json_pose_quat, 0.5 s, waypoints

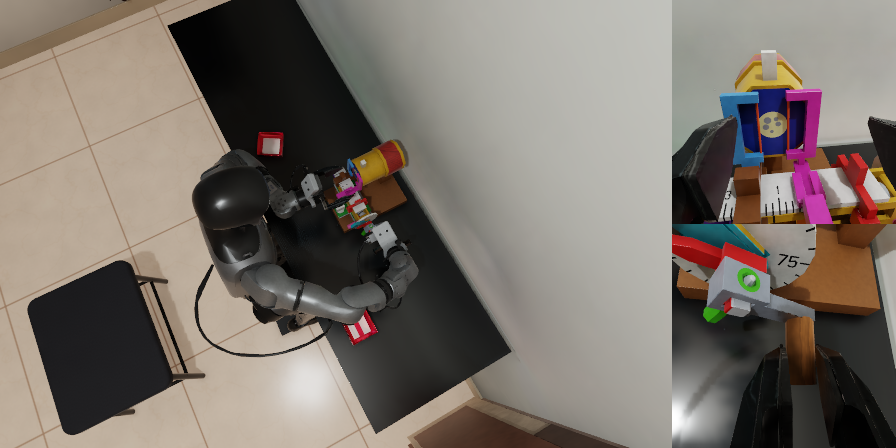R 347 -103 85, 16 71 -68, 97 2 25, 16. L 291 48 189, 99 -9 6, -9 -100 0, 79. Camera 87 -322 1257, 12 25 -96, 90 -44 0
{"right": {"position": [0.347, -0.103, 0.085], "rotation": [0.191, -0.606, -0.689, -0.349], "gripper": 0.016}, "left": {"position": [0.291, 0.048, 0.189], "rotation": [0.032, 0.686, -0.031, 0.726], "gripper": 0.079}}

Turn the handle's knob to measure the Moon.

{"right": {"position": [0.343, -0.102, 0.078], "rotation": [0.192, -0.605, -0.689, -0.351], "gripper": 0.000}, "left": {"position": [0.291, 0.049, 0.189], "rotation": [0.031, 0.685, -0.030, 0.727]}}
